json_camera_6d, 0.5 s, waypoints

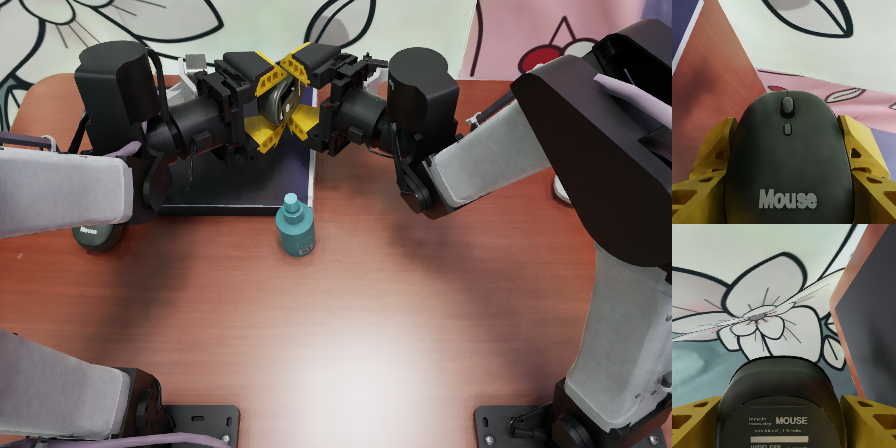R -55 -172 588, -83 -44 33, -7 68 73, 57. L -72 -151 567, 76 -43 48, 9 -67 -73, 57. Camera 581, -1 -46 -89
{"right": {"position": [-0.055, -0.172, 0.588], "rotation": [0.548, -0.584, 0.599, -0.070, 0.681, 0.728], "gripper": 0.057}, "left": {"position": [-0.072, -0.151, 0.567], "rotation": [-0.639, -0.602, 0.479, 0.086, -0.675, -0.733], "gripper": 0.057}}

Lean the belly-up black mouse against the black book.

{"right": {"position": [-0.049, -0.169, 0.585], "rotation": [0.549, -0.587, 0.596, -0.075, 0.675, 0.734], "gripper": 0.084}, "left": {"position": [-0.082, -0.157, 0.570], "rotation": [-0.636, -0.603, 0.482, 0.082, -0.673, -0.735], "gripper": 0.052}}
